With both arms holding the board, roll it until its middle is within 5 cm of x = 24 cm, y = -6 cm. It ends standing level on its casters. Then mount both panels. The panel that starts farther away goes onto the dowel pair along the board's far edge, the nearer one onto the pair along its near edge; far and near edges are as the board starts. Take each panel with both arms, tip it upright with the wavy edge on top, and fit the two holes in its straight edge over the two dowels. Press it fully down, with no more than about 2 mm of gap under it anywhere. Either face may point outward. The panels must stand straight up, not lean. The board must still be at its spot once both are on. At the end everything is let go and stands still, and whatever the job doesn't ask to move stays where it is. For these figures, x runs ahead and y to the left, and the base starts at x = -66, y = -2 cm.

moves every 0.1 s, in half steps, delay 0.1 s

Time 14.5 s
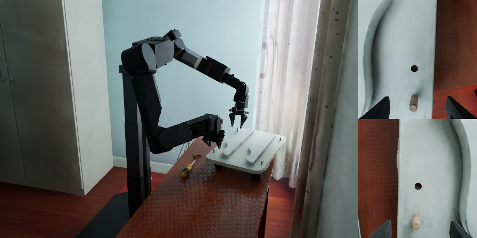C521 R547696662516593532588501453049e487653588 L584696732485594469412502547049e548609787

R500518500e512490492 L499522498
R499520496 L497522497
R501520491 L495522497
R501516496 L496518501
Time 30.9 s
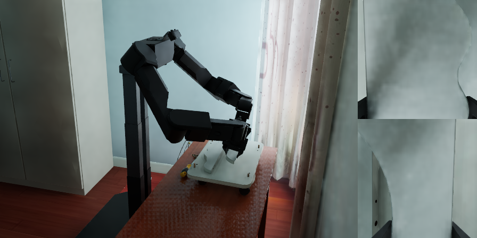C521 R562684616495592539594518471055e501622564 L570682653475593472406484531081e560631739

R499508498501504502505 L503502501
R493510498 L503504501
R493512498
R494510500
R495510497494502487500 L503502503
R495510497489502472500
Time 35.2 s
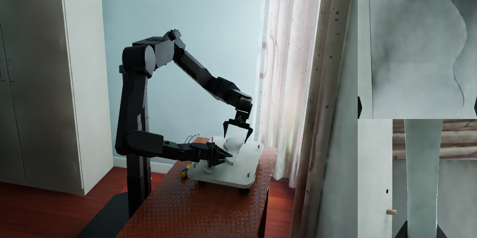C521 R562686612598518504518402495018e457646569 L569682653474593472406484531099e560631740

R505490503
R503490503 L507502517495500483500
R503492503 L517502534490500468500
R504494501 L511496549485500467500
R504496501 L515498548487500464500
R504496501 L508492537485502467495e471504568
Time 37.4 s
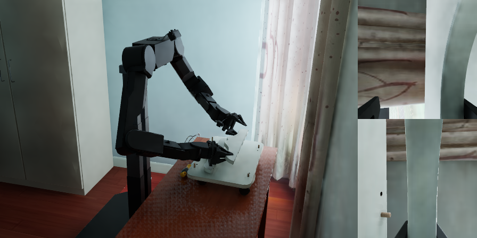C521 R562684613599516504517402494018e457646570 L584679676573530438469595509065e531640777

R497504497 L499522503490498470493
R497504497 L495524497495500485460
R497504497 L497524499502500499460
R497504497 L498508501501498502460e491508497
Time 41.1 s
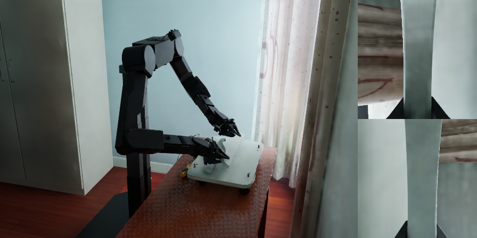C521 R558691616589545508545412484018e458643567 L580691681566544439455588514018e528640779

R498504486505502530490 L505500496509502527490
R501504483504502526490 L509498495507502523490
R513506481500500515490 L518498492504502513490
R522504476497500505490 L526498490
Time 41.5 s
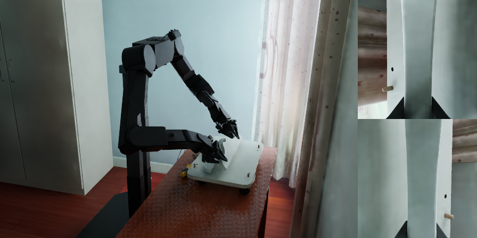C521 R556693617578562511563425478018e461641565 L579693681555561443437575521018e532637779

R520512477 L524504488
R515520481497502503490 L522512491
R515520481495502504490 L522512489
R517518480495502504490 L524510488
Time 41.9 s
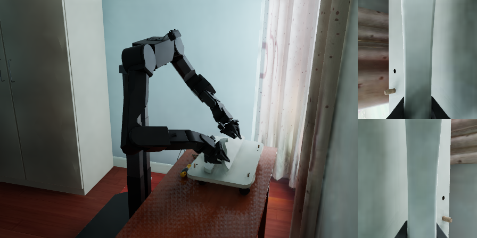C521 R558694616577563513564426478018e463640565 L581694680553561442437575521018e534637778

R519516479 L525508488
R514514479 L520508489
R508512480 L514506491
R507510481 L510504493
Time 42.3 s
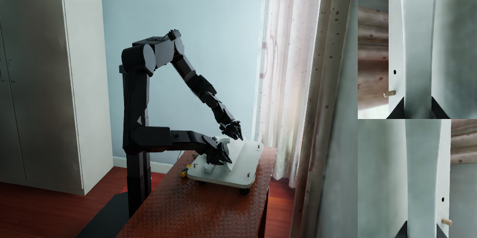C521 R560695615577563512564426478018e464641565 L583695680553561442437575521018e535637776

R507510483 L510504493
R507510481 L510502493
R503508484 L509500495
R500508487 L504502499
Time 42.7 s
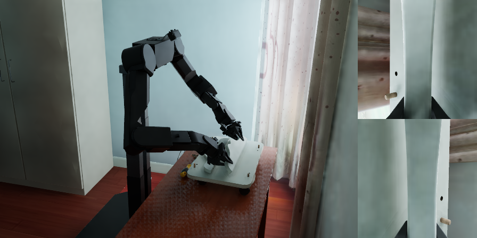C521 R562695614577563512564426478018e465641565 L584695679554561442437575520018e535638776

R499508490
R499506490
R499504492
R498504492
R498504492
R498504492
R498504492
R498504492
R498504492
R498504492
R498504492
R516500484500502500490 L521490493504500501490
R534496476502502499490 L540482487506500500490
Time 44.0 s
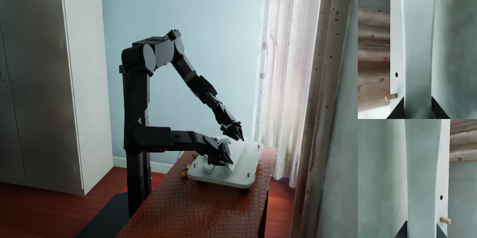C521 R562695614577563511564426478018e466641565 L584695678554561442437575521018e536638775

R546496475 L555480482
R545498477 L554488485
R534510481 L541502489
R526514483 L533506492
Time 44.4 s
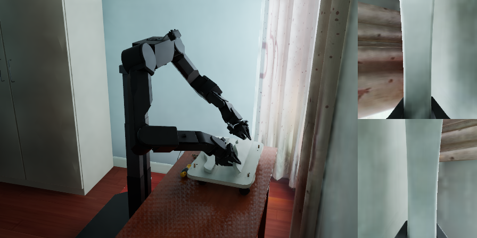C521 R571694610578562512563425477018e471640565 L593693675554562443438575523018e541637771

R519516488 L525510494
R515516489 L522508495
R513514489 L518506496
R511512488 L516506497
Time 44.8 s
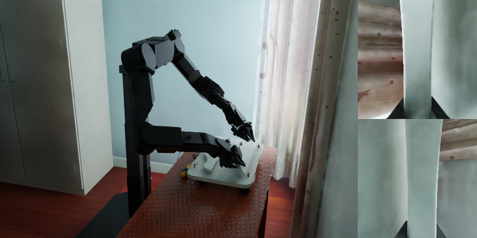C521 R575696609577562512563426477018e474640567 L598694673554562443437575523018e543637767

R509510489 L516504497
R509510489 L514504498
R509510489 L514504498
R509510489 L514504498
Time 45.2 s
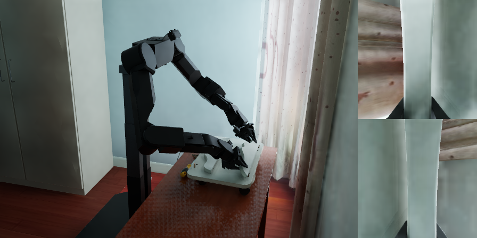C521 R578697608577562512563426477018e476641567 L600696673554563443437574523018e544637766

R509510489501502504490 L514504498501500504490
R510508491502502508490 L515502500502500506490
R507506489504500518490 L513500500505500515490
R501506491505500523490 L508500499507500523490
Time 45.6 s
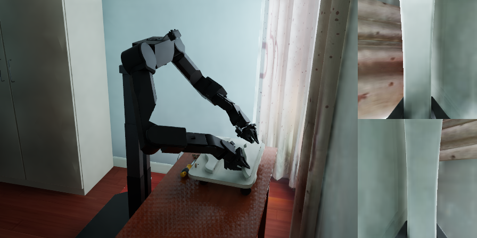C521 R580697607575565513566429476018e479640568 L602696672551565444435572524018e546637764

R503504491507502527490 L508498499510500526490
R502504493510502532490 L509498501512500530490
R502504493508500533490 L509498501512500532490
R503504491508500533490 L508498499511500534490
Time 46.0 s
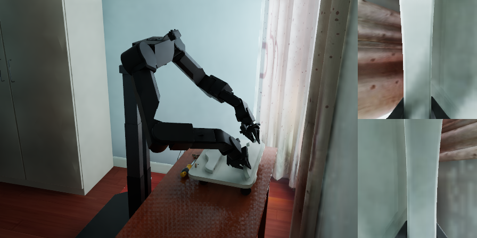C521 R581697607560578518579446471018e486637567 L603696672536578449422555529018e552633760

R501504491509500535490 L511500501511500534490
R504504492509500535490 L513500500513498534490
R503506495509500535490 L511500501512498532490
R503506495508500533490 L511502501510500532490
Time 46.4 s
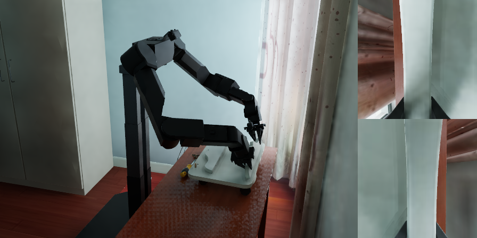C521 R581697607538589525590470468018e496632569 L604695671515589456411531533018e559628752

R501508496508500531490 L511502503510500530490
R501510496507500529490 L509502503512498530490
R499512496507500527490 L508506504510498526490
R497512497505500523490 L506510504510500524490
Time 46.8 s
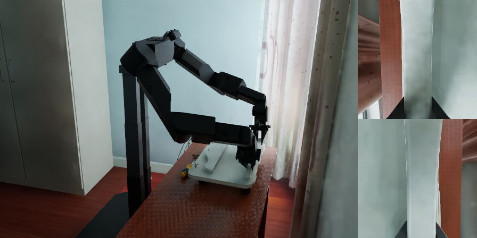C521 R582697606519593532594492466018e506628572 L605695671496593463407510534018e565624742

R496512499502498514490 L502508508507500515490
R496510501 L502504508504500505490
R494506502 L499504509
R494506502 L499504509
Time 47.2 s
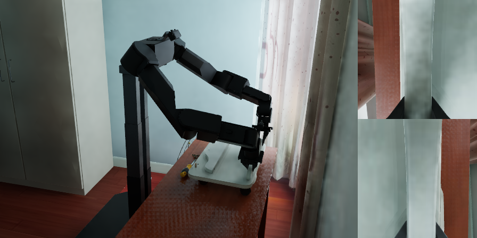C521 R582698606512593535594501466018e511626575 L606696670489593465406501534018e568620735

R494506502 L499504509
R494506502 L499504509
R494504502 L499502509
R494504502 L501500508
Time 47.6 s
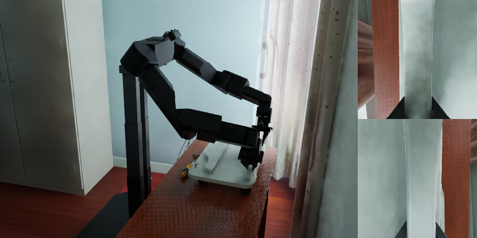C521 R582698606512593535594501466018e511626575 L606696670488593465406501534018e568620735

R494504502 L501500508
R494504502 L500500506
R494504502 L500500506
R494504502 L500500506
R494504502 L500502506
R494502502 L500502506
R494502502 L500500506
R494502502 L500500506
R494502502 L500500506
R494502502 L500500506
R493508504 L497506505
R492512507 L497512503
R492516509496498501490 L494516502
R488518510 L490518503
R487522511 L490522501
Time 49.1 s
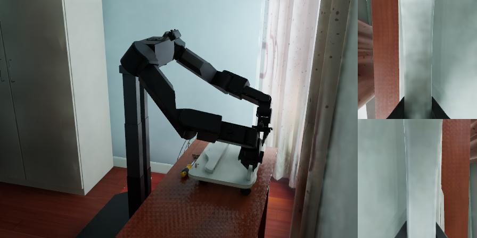C521 R583699606512594533594500466018e511626575 L606697670489593465406501534018e568620735

R485524513 L487524500
R483522514 L487520500
R481522514 L485520500
R481522514 L485520500
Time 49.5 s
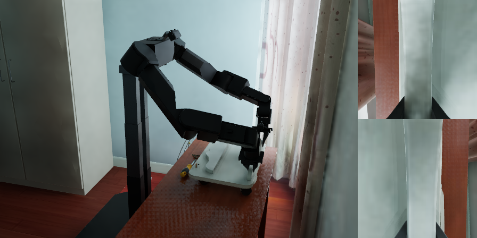C521 R583699606513594532594499466018e511626575 L606698670489593464406502534018e568620735

R481522512 L485520500
R481522514 L485518500
R481522514 L485518499
R481522514 L487516498
R481522514 L489514499
R481522514 L491510499
R481522514 L491510499
R481522514 L492510501
R481522514 L492510501
R481520514 L492510501
R481522514 L491510499
R481522514 L492510501
R481522514 L492510501
R481522514 L490510501
R481520514 L491510499
R481520514 L489510499
R481522514502498506528 L489510499501500502528
R481522514502498506528 L489510499501500502528
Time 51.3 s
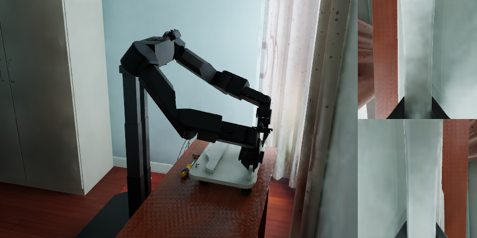C521 R583699606512594531594499467020e511626575 L606698671490593465406503533020e567621735

R486518517503500503523 L487508498499502504523
R507494521505500496505 L486500490495504504505
R508492518505500496500 L493496490
R506494519505498496500 L495496491
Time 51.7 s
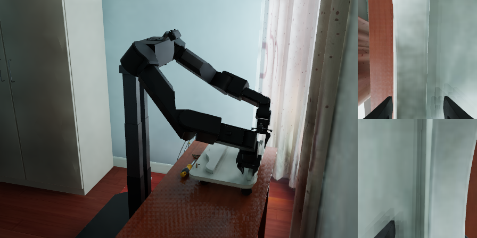C521 R580703605509595530594501467043e511627576 L606700671489593465406502533044e567621735

R505496515 L495496491
R499454511 L492454494
R494410508 L489412497
R478414517504496492507 L476418504494500496507
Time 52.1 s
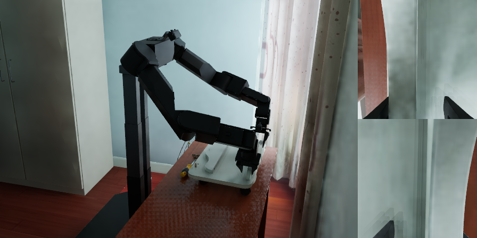C521 R578699607507595531594504466045e509628575 L603696671487594468406499534044e566622737

R463440514501498491507 L457446516494498496507
R453470517501498496500 L445480518
R450482520500496494509 L445488518497502497509
R449478525502496493509 L444482516496500495509
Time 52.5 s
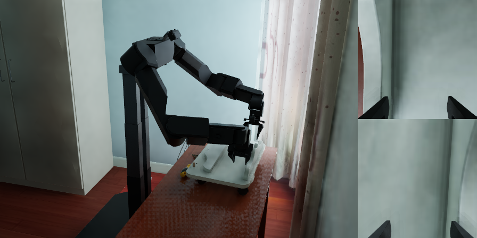C521 R569691610508595532594503466052e498632570 L594688674487594467406499533052e560628749

R437480526503496495505 L435484521496502495505
R461484515501496496500 L452492515
R463482516500496494509 L454490513497502499508
R456480520500498494509 L448486515497498499508
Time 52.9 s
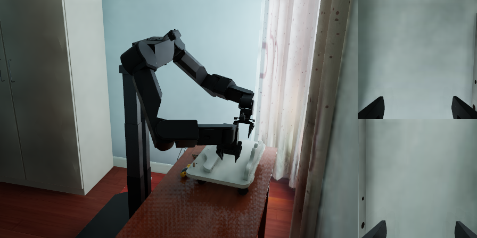C521 R558690615508594533594503467060e488635566 L583688678489594468406500533060e554631758

R436484525503496495505 L434490523497500499505
R457486516 L450496520
R473482513501498496509 L464488512497502497509
R478480511500500494509 L469486508497500497508
